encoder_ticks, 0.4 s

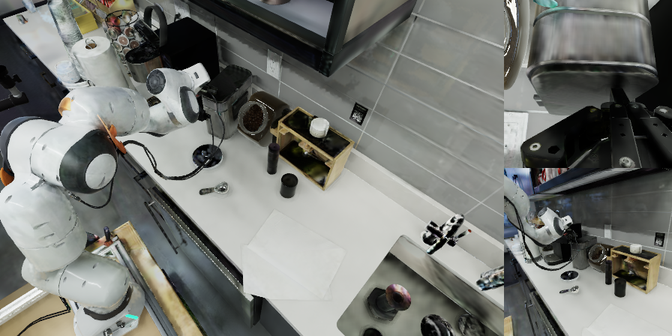R joints 35 12 -9 -117 -35 181 35, 656 373 231, 70 34 -63, -43 90 0, 0. Camera 201 -421 956, 37 45 -81, 77 -64 0
2441,2188,1943,722,1654,4112,2441,0

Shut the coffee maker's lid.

2314,2169,2116,762,1836,4103,2314,0
